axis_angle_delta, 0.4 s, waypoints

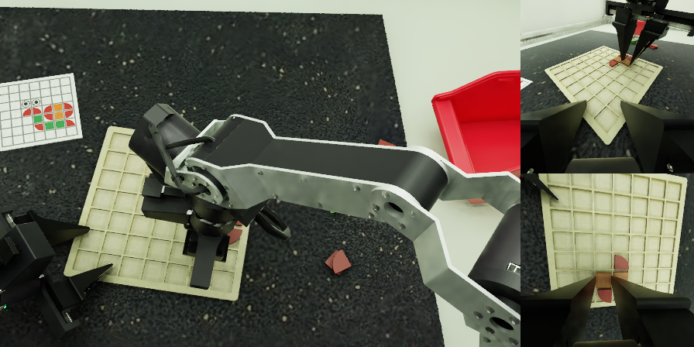R 257 -10 20, 11 6 -99, 98 -19 10, 24. L 238 132 14, 47 -67 -58, -84 -55 -5, 54. Camera 9 3 691, 44 -11 -89, -5 -99 10

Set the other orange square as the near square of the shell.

right rotation: -0.80 -0.11 0.60 0.5; gripper: 3.6
left position: -1.5 1.3 -2.2; rotation: 0.59 0.78 0.23 6.9; gripper: 5.2
